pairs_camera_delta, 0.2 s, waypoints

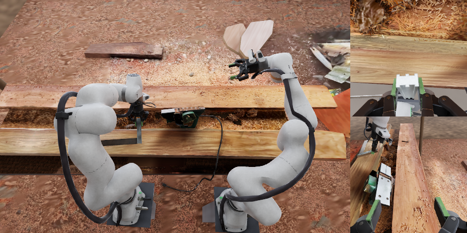R 341 -280 1228, -94 15 30, 1 -88 47, 85. L -238 49 1287, -1 83 56, 99 -5 10, 29. Camera 1246, 1 -48 -88

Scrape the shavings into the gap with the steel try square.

R: position x=+0 y=+0 z=+0 grip=-1 | L: position x=+3 y=+38 z=+12 rotation rx=-10.5 ry=+4.2 rz=+2.5 grip=-29
